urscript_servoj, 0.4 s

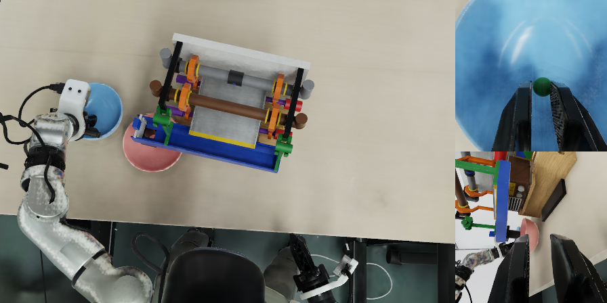R joints 55 -18 -14 -44 93 35 23, 142 -124 102, 87 47 -12, 0 -24 -97, 17. L joints -83 73 -101 45 -92 37 -26, 351 338 41, 47 -6 -88, -10 -99 1, 15. Camera 77 -5 940, 26 3 -97, 13 -99 0
servoj([0.9561, -0.3106, -0.2455, -0.7757, 1.6269, 0.6135, 0.4005]) # right
rq_move(202) # right
servoj([-1.4437, 1.2792, -1.7614, 0.7881, -1.6010, 0.6498, -0.4475]) # left
rq_move(210) # left

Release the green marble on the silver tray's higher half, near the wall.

rq_move(201) # right
servoj([-1.5941, 1.6666, -1.7146, 0.1986, -1.6553, 0.7364, -0.2036]) # left
rq_move(255) # left
